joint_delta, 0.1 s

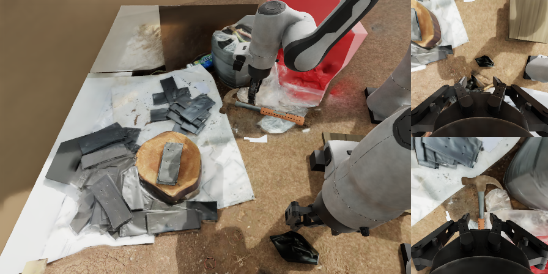R joints 19 16 -8 -132 5 148 -26, 519 -212 94, 0 1 -100, -21 -98 -1, 52. L joints 6 -25 -6 -146 -3 122 44, 401 298 287, 0 -1 -100, -100 -6 0, 68. Camera 589 463 806, 9 -54 -83, -99 -16 0

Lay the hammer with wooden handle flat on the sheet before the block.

R494542504505505538494500
